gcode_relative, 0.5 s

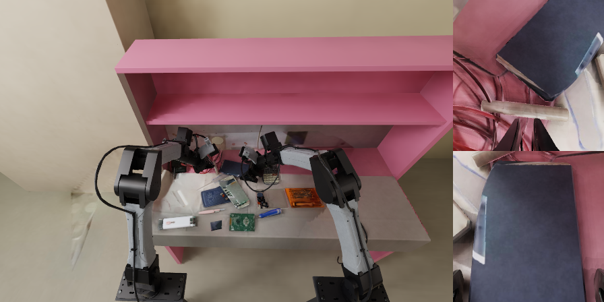R 459 3 14, 15 69 -70, 97 -22 -1, 94. L 463 154 42, 27 -61 -74, -90 -43 3, 11. Camera -118 50 801, 66 4 -75, 3 -100 -2

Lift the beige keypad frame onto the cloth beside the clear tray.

T1 G91 G1 X0.0 Y0.0 Z0.0 A0.0 B0.0 C0.0 S93.2
T2 G91 G1 X-0.8 Y-0.3 Z-0.3 A-0.1 B-0.1 C0.2 S0.2
